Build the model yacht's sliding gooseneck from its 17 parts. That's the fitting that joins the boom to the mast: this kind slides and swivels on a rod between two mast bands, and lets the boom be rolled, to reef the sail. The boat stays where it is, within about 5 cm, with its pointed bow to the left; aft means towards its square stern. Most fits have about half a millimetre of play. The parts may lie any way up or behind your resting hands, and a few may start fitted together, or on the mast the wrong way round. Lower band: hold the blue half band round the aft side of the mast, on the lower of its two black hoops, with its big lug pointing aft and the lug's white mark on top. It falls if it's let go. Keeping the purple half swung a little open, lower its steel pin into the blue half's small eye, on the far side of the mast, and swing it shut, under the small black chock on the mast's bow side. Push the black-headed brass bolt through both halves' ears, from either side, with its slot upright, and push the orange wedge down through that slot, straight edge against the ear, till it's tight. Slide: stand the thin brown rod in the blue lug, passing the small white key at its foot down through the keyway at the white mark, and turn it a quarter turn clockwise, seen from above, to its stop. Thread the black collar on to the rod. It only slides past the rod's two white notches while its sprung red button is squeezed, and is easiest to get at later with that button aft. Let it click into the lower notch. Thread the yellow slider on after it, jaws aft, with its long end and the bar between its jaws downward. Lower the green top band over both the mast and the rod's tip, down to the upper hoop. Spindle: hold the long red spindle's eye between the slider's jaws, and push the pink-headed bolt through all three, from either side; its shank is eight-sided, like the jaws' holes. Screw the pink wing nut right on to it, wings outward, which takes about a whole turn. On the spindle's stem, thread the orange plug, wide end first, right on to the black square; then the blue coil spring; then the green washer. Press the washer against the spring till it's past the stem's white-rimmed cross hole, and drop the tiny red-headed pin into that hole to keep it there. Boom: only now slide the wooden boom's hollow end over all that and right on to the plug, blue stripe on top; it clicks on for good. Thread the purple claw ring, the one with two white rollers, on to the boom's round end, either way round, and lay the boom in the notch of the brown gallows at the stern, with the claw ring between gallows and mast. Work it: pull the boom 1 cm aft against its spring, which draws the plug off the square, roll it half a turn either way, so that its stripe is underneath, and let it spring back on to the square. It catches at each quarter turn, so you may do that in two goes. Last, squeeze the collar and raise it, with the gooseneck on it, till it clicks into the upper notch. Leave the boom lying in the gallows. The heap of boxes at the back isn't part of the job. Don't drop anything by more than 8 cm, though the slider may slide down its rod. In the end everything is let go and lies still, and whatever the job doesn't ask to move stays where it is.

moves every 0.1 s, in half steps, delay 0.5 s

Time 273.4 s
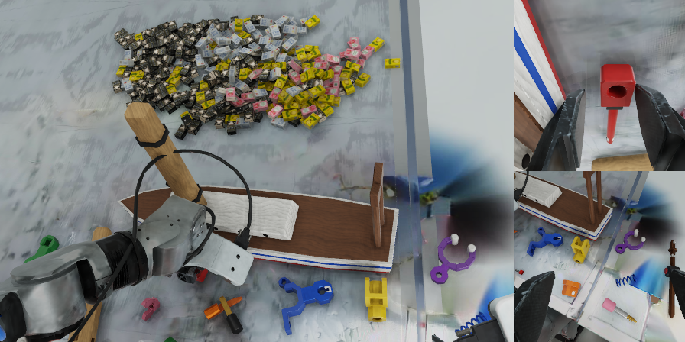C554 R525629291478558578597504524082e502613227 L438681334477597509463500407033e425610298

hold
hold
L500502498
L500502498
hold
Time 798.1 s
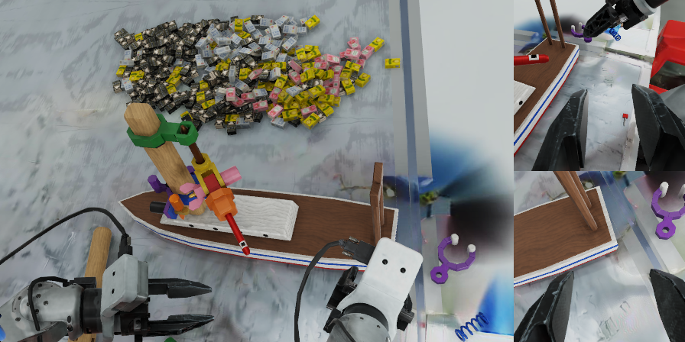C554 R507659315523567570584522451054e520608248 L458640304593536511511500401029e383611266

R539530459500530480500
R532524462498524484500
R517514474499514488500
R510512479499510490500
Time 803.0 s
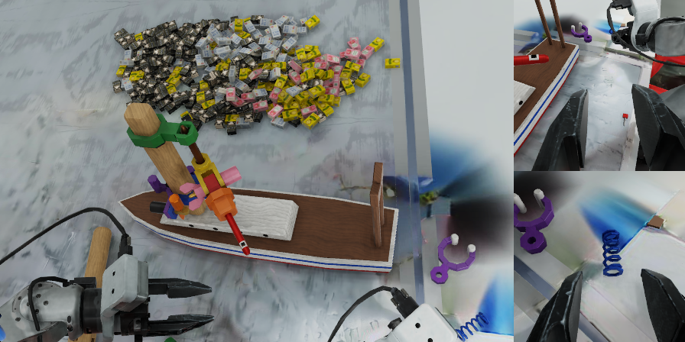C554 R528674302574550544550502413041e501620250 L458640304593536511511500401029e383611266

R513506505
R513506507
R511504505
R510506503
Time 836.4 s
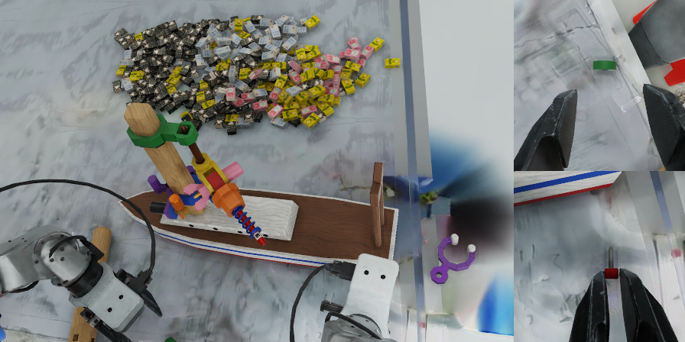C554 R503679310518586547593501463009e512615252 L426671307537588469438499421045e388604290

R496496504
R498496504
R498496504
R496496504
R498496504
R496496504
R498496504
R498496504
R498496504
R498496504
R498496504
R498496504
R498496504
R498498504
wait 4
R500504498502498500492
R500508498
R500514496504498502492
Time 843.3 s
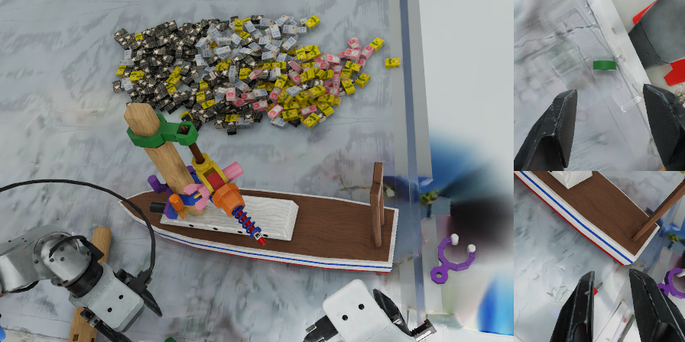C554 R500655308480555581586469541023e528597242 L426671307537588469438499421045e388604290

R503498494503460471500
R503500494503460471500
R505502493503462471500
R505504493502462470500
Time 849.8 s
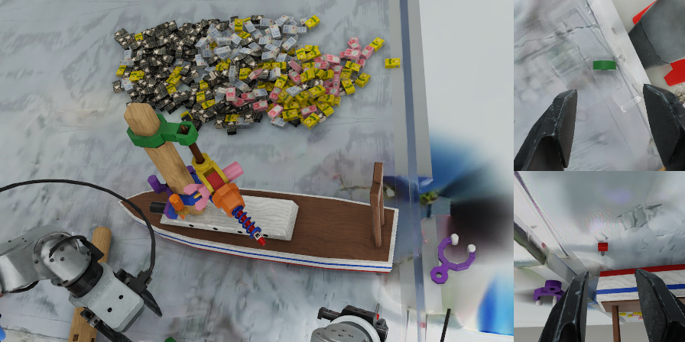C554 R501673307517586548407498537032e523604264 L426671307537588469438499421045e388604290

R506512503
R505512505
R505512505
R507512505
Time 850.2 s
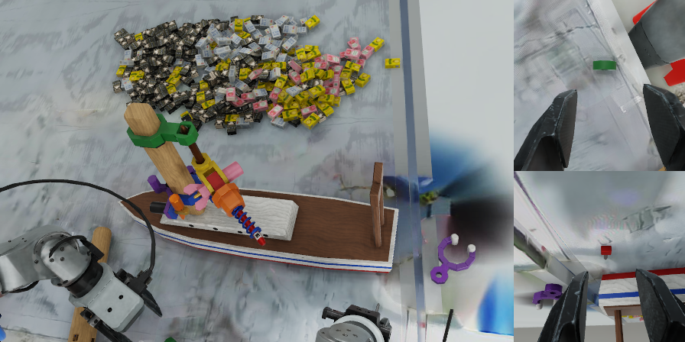C554 R502675307517586549407498537033e522605264 L426671307537588469438499421045e388604290

R507510505500502500500
R504508504
R505508505
R507508507
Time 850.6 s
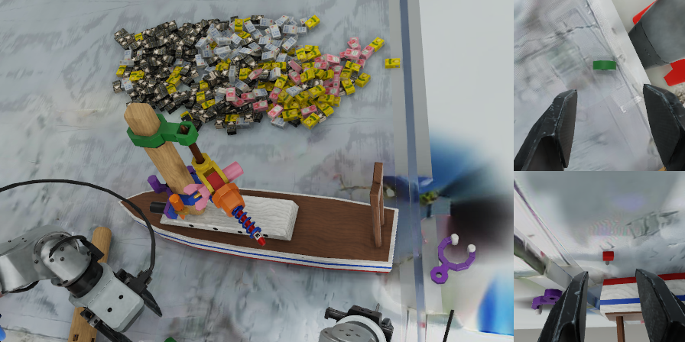C554 R502677308517586549407498537033e521605265 L426671307537588469438499421045e388604290

R505510507
R505510507
R505508507
R507508507
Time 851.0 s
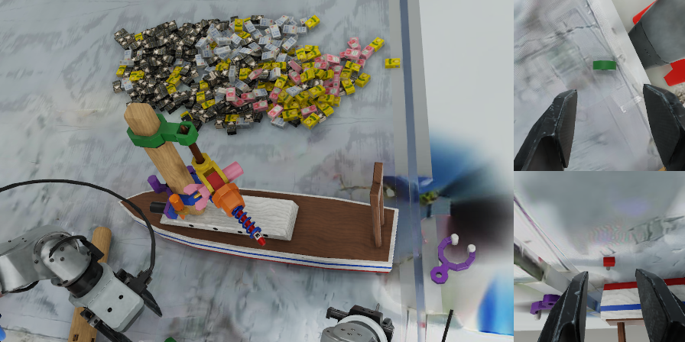C554 R502678308517586548407498537033e520606265 L426671307537588469438499421045e388604290

R505510507
R505510507
R505510509
R507508507
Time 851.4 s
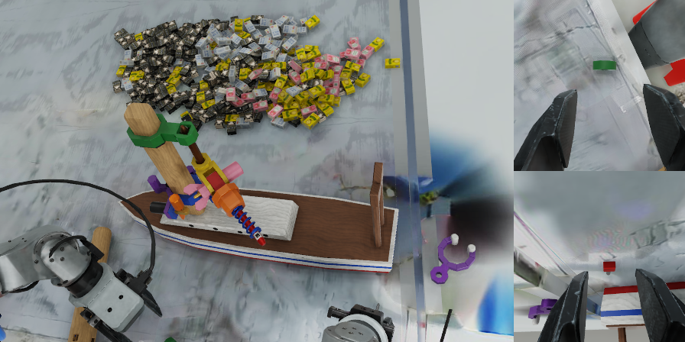C554 R503680309517586549407497537033e519607265 L426671307537588469438499421045e388604290

R505506505
R506502501
R506502499
R504502498
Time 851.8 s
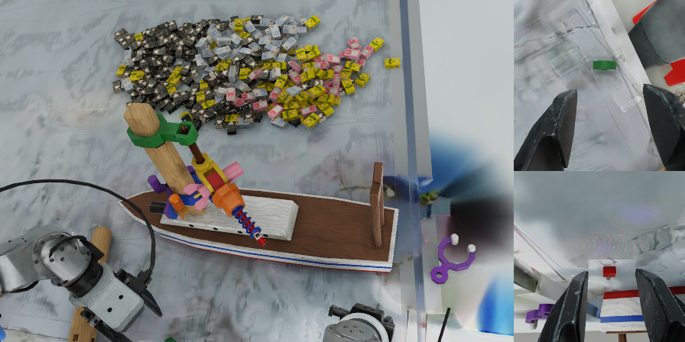C554 R503681310517586549407497537033e518608266 L426671307537588469438499421045e388604290

R504502498
R504502498
R504502498
R504502498
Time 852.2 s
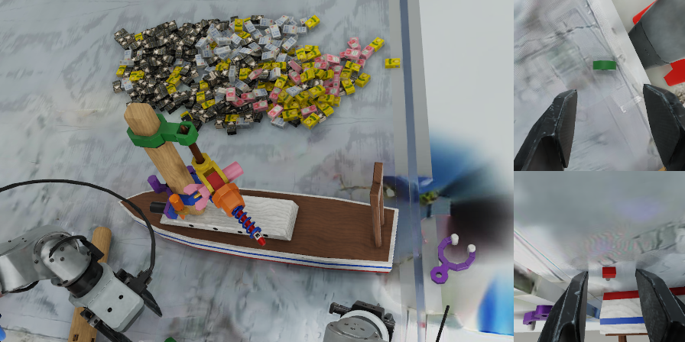C554 R503682311517585549407497537033e518608267 L426671307537588469438499421045e388604290

R504502498
R504502498498500498467
R504502500498500498467
R498502500498498502479
R500502498498500500492
R502502498500500500492
R502502498500500500492
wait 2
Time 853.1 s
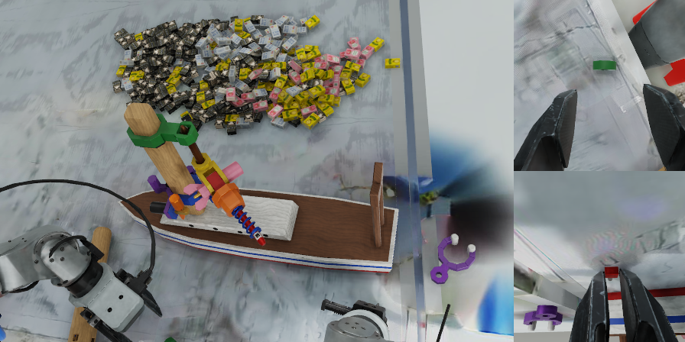C554 R504682311517586549407497537009e518608267 L426671307537588469438499421045e388604290

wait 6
L502502500500502500500
L504506498
L504510498
L504510498
L504512498
L504512498
L505512495500504500500
L505510495
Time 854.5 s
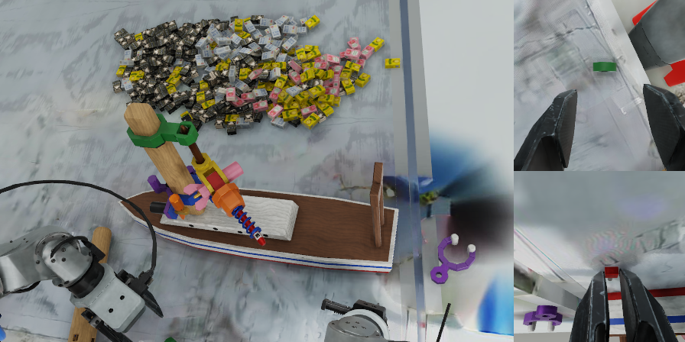C554 R504682311517586549407497537009e518608267 L426672307537587469438498421045e389604290

L504508496
L504508498
L504510498
L506512497
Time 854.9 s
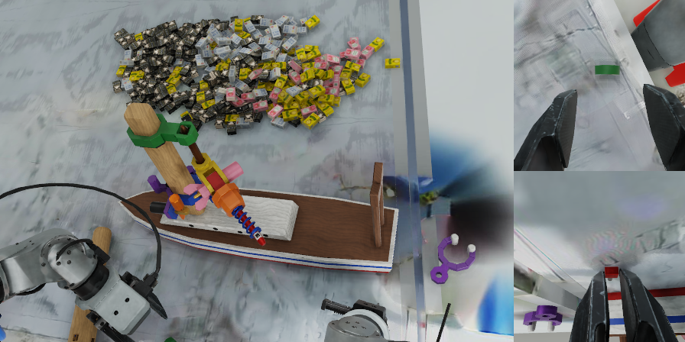C554 R504682311517586549407497537009e518608267 L427674307537587469438499422045e390605290

L504512496
L504512496
L504510496
L504510496
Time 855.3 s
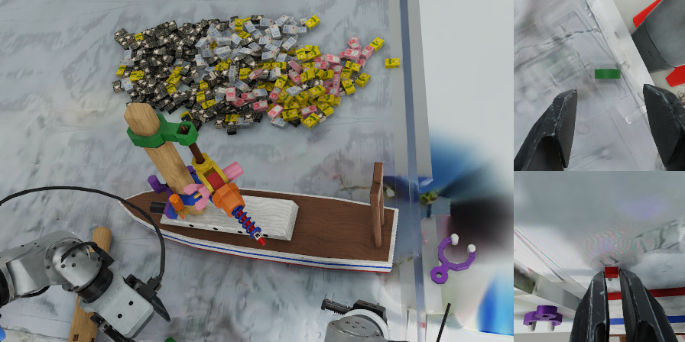C554 R504682311517586549407497537009e518608267 L428675306537587469437499422045e391606291

L503512494
L503512494
L503512494
L501512494
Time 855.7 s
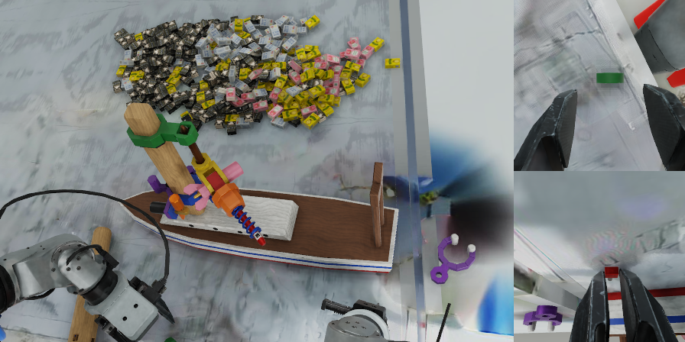C554 R504682311517586549407497537009e518608267 L429677306537588469437499422045e392607291

L503512494
L503512494
L503512494
L503512492
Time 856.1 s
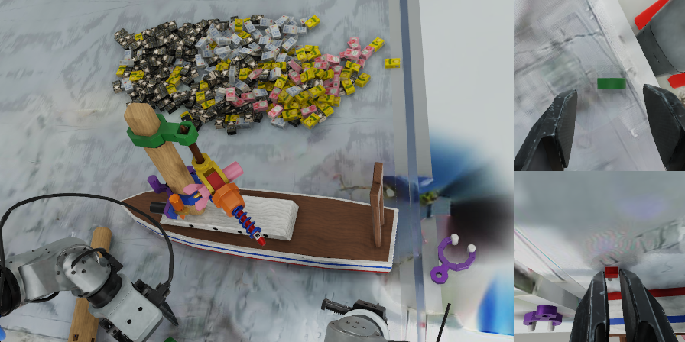C554 R504682311517586549407497537009e518608267 L430678306537588469437499422045e393608291

L503512492
L501508494
L500504496
L500502496
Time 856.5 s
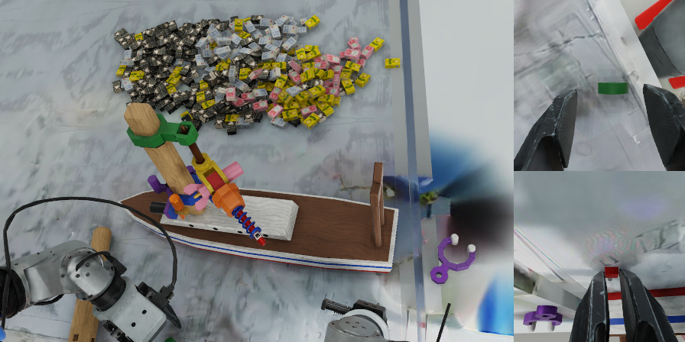C554 R504682311517586549407497537009e518608267 L431680305537588469437499422045e394609291

L500502496
L500502496
L500502496
L500502496
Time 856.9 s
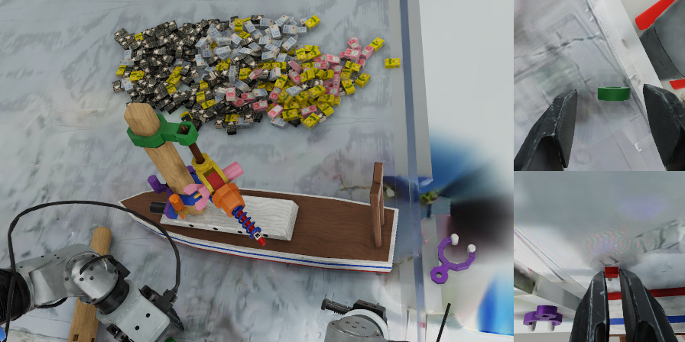C554 R504682311517586549407497537009e518608267 L431681305537588469437499422045e395610291

L500502496
L500502496
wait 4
L500500500500500500460
L500500500500500500460
L500500500500500500467
L500500500500500500479
L500500500500500500479
L500500500500500500479
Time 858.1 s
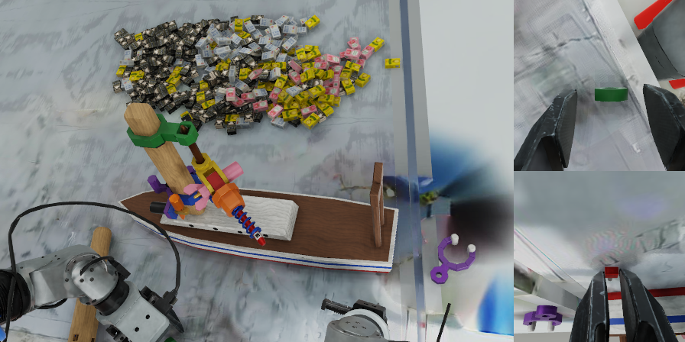C554 R504682312517586549407497537009e518608267 L431681304537588469437499423039e395610291

hold
R502502496
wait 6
R498482496496500500492 L502484500
R495460495494500501492 L502470500
R486456498494510517492 L512458499505502493490
R473460509498518530492 L522454499511502487490
R473468511500526538492 L530456495516504482490
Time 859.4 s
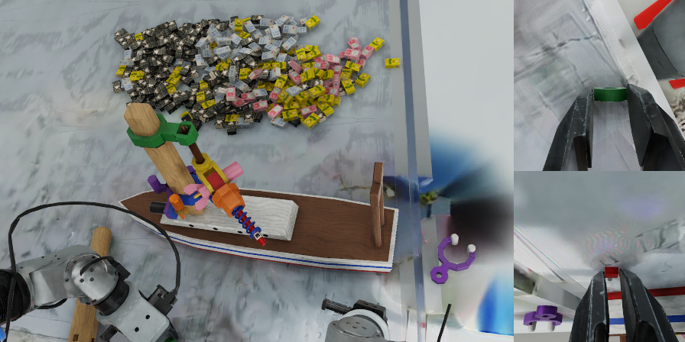C554 R504682312517586549407497537009e518608267 L431681304537588469437499423021e395609290

R475470509501528540492 L536456494520504478490
R475470509501528542492 L540460495523506477490
R478468515501528542492 L538460498525506477490
R478468515501528540492 L538462498525508477490
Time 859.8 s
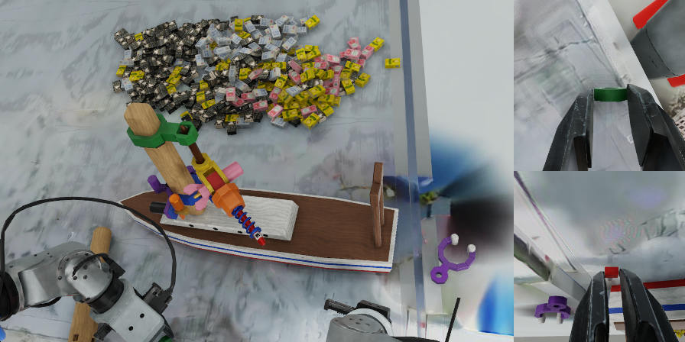C554 R504678309516588544409496540009e521605266 L431677304537588469436500423021e391607289

R477468513501528540492 L536464498525508477490
R475468511501528540492 L538466498525508477490
R477466513501528540492 L536468498525508477490
R475466513501528542492 L536468500525508477490
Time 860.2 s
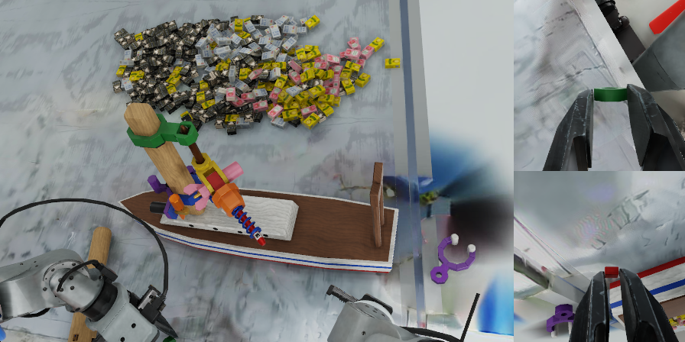C554 R501674308503591540419479555009e524602264 L435671302546586477434515426021e386605286

R477466513501528542492 L536470500526506479490
R477466513501528542492 L536472500524508479490
R478466515501526540492 L536472502524508479490
R478466515501526540492 L535474504525508477490
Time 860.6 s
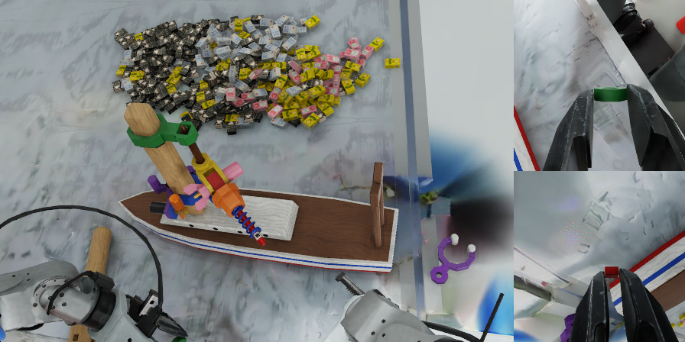C554 R499671308490592539436464568009e526600261 L441666300556582486434533432021e383604283

R480464514501528540492 L538474500525508475490
R479464513501528540492 L538476502525508477490
R480462514503528540492 L539476503523508477490
R480462514503528540492 L537476504523508477490
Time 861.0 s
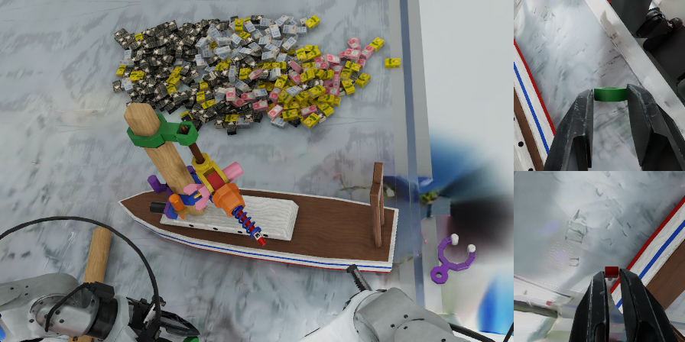C554 R496667308476589540458454578009e528598258 L446662300565576495437550440021e382604281

R482462514501528540492 L535478504523508477490
R482462516501528540492 L531480508524508479490
R482462516503528540492 L533482510524508479490
R484464514503528540492 L532482512524508479490
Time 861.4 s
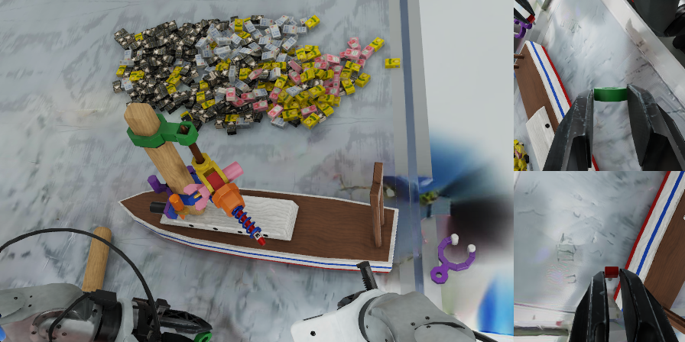C554 R493664308464583542482449584009e529597255 L452659300574568502442565451021e382605280

R486464514503528540492 L532482514524508479490
R486464516501528540492 L530482517524508479490
R486464516501528540492 L532482516524508479490
R486464514501528540492 L530482519524508479490
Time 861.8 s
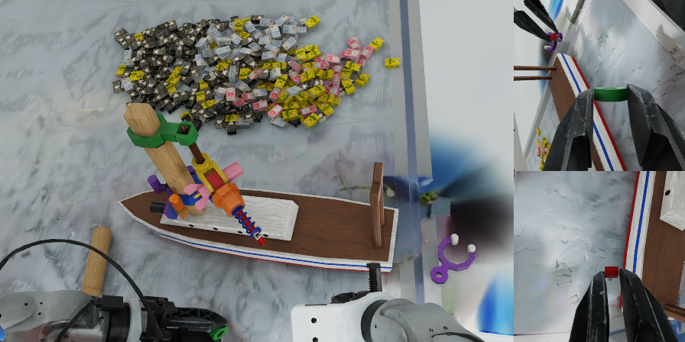C554 R490659308454575548508450586009e529597252 L458656301582557507449578463021e384607280

R486464514501528540492 L531482521524508479490
R488464514500528538492 L529482523524508481490
R488464514501530540492 L529482525524506481490
R487464512501528540492 L527482527524506479490
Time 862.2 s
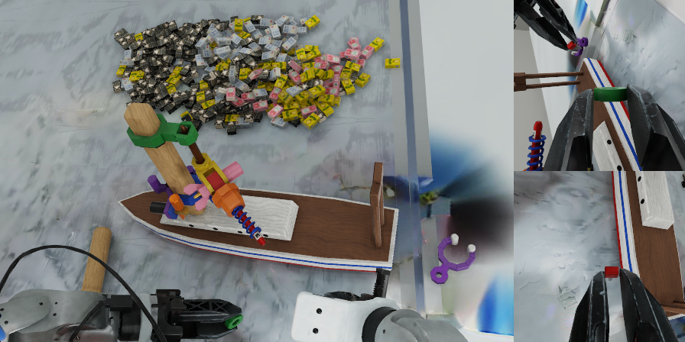C554 R488655308447564555532456584009e528598249 L464653304589545510458588477021e387610281

R483460512503528540492 L526482531524508479490
R485462512502526538492 L524482531522508481490
R487466512502524534492 L519484528518506484490
R489470511503518528492 L517486522514504486490
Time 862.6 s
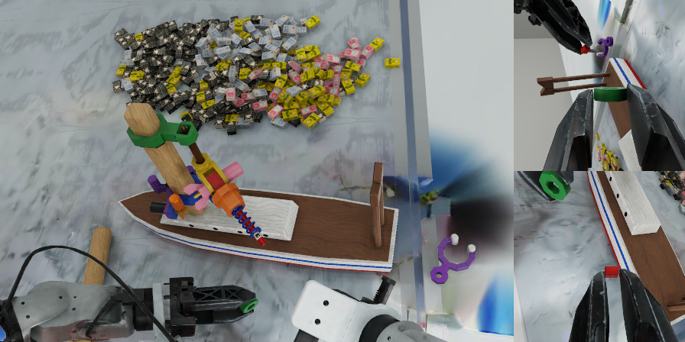C554 R486652308444554563555467577009e527599245 L469651308594533511468594492021e391612283

R491474509503514522492 L513486521513504488490
R493476507502512518492 L510486517511504491490
R493478507502510516492 L510488515509502493490
R493480507504508514492 L509490511507502493490
